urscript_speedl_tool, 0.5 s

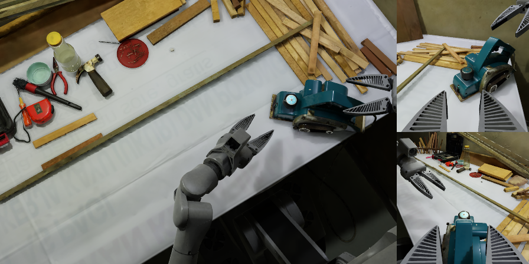R 429 1185 404, -82 55 13, 16 1 99, 84. L 183 1253 334, 60 50 62, 74 -5 -67, 62. Camera 1381, 0 97 24, 100 0 0

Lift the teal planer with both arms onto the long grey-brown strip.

speedl(in_tool([-0.002, 0.000, -0.002, 0.00, -0.02, -0.01]), a=5) # right
rq_move(74) # right
speedl(in_tool([0.033, 0.002, 0.074, -0.27, -0.09, 0.21]), a=5) # left
rq_move(124) # left
